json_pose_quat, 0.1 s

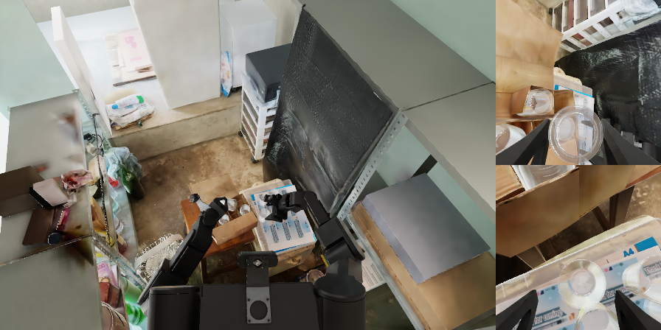R 468 -90 20, 9 63 -77, 99 -14 0, 67. L 441 111 175, 79 -35 -50, 22 -61 76, 44. Camera -110 39 1289, 55 -3 -84, -3 -100 2
{"right": {"position": [0.468, -0.090, 0.020], "rotation": [0.225, -0.711, -0.615, -0.256], "gripper": 0.067}, "left": {"position": [0.441, 0.111, 0.175], "rotation": [0.340, 0.819, 0.284, 0.363], "gripper": 0.044}}

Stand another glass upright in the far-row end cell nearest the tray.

{"right": {"position": [0.468, -0.091, 0.020], "gripper": 0.068}, "left": {"position": [0.443, 0.112, 0.175], "rotation": [0.336, 0.820, 0.281, 0.368], "gripper": 0.033}}
